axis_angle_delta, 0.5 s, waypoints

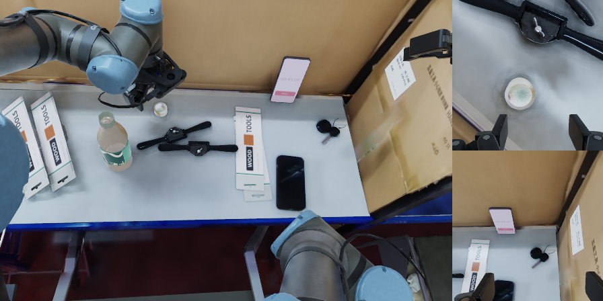R 378 -447 427, 49 1 -87, 0 -100 -1, 87. L 514 45 59, -1 -1 -100, -70 71 0, 63. Camera 0 -5 825, 43 -17 -89, -6 -99 16

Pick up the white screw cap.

left position: 0.0 -3.0 -3.7; rotation: 0.16 -0.39 -0.90 0.1; gripper: 6.3
